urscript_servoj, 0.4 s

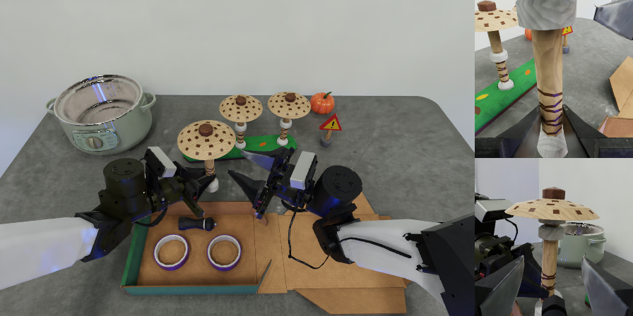R joints 19 109 48 73 -45 7, 405 -39 198, 44 89 12, 90 -44 -1, 51. L joints -25 105 52 36 25 8, 427 29 132, 61 -74 -27, -77 -64 1, 18. Camera 73 -34 605, 65 0 -76, 0 -100 0
servoj([0.3283, 1.9024, 0.8361, 1.2663, -0.7904, 0.1185]) # right
rq_move(109) # right
servoj([-0.4293, 1.8280, 0.9059, 0.6365, 0.4357, 0.1461]) # left
rq_move(203) # left

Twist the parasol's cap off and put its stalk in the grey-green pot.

servoj([0.3273, 1.8964, 0.8358, 1.2789, -0.8012, 0.1378]) # right
rq_move(106) # right
servoj([-0.4276, 1.8268, 0.9032, 0.6497, 0.4326, 0.1377]) # left
rq_move(255) # left
